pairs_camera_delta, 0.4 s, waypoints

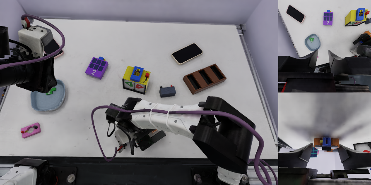R 60 119 702, 27 26 93, -54 -76 37, 95. L -272 -41 524, 15 -22 96, 95 31 -8, 42. Camera 698, 3 -44 -90

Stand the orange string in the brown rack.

R: position x=+1 y=-4 z=+2 rotation rx=+0.5 ry=-0.1 rz=+0.6 grip=-40 | L: position x=+0 y=+0 z=+0 grip=-1
